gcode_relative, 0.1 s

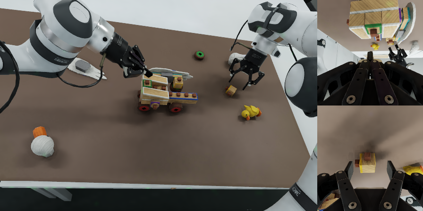R 568 -465 43, -42 25 -87, -58 -82 4, 65. L 451 -49 196, -10 -79 -60, 99 -12 -1, 0. Camera 8 11 714, 52 -15 -84, -2 -99 16

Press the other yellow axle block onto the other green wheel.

T1 G91 G1 X0.1 Y0.5 Z-0.1 A0.1 B-0.1 C-0.1 S64.8
T2 G91 G1 X0.0 Y0.0 Z0.0 A0.1 B0.1 C-0.1 S0.0
